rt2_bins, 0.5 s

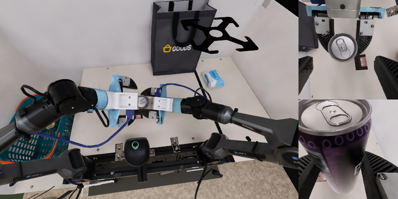R 207 -7 179, 44 79 -42, 84 -19 51, 55. L 158 33 265, 37 -54 -76, -84 16 -52, 93. Camera -122 2 703, 54 -6 -84, -12 -99 0

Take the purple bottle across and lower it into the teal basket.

0 128 128 128 128 128 128 214 137 113 109 128 128 127 0
